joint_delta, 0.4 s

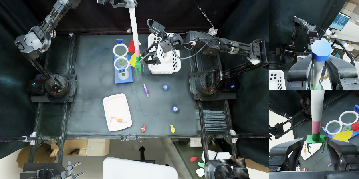R joints -8 -21 11 9 46 22, 23 -50 377, -1 81 -59, 85 -31 -43, 45. L joints 39 9 -35 -76 67 33, 138 -11 562, -43 -90 -2, -81 37 46, 12. Camera -320 -10 1021, 29 0 -96, -1 -100 0

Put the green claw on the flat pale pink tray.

R502538486507460487455 L500500500500500500488
